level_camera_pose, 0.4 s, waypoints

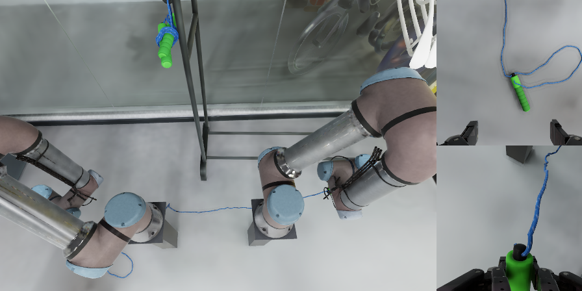R 543 1067 359, 3 100 1, -48 0 88, 32. L -723 1140 252, -12 99 -6, 33 -2 -94, 87. Camera 1506, -1 87 50, 100 1 0
R636767340503600501452500588032 L319785313488599494533498406087

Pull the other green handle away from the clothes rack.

R639767340503600501452500588000 L319785313488599494533498406088
